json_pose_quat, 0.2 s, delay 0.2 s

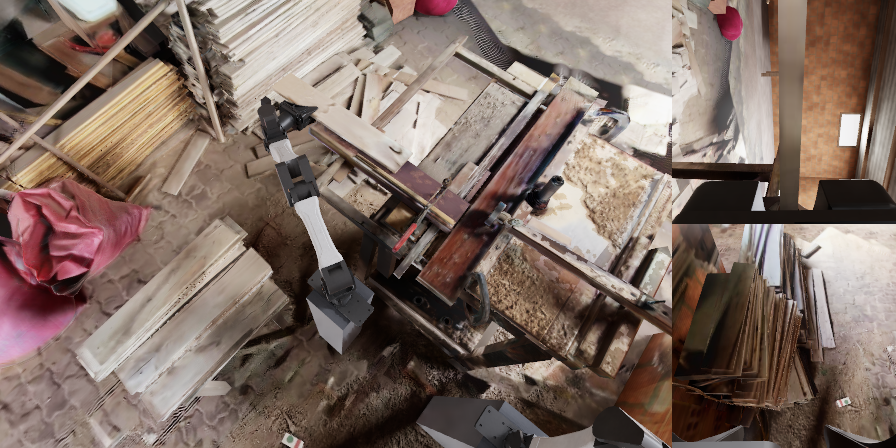R -341 -283 233, -77 1 -64, 2 100 -1, 74. L 436 774 33, 100 3 -8, 8 -1 100, 10. Camera -188 125 1054, 30 27 -91, 65 -76 -1
{"right": {"position": [-0.341, -0.283, 0.233], "rotation": [0.422, -0.012, -0.906, 0.001], "gripper": 0.074}, "left": {"position": [0.436, 0.774, 0.033], "rotation": [0.470, 0.516, 0.524, 0.489], "gripper": 0.010}}

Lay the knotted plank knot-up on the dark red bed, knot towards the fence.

{"right": {"rotation": [0.422, -0.012, -0.907, 0.001]}, "left": {"position": [0.436, 0.773, 0.031], "rotation": [0.470, 0.516, 0.527, 0.485], "gripper": 0.049}}
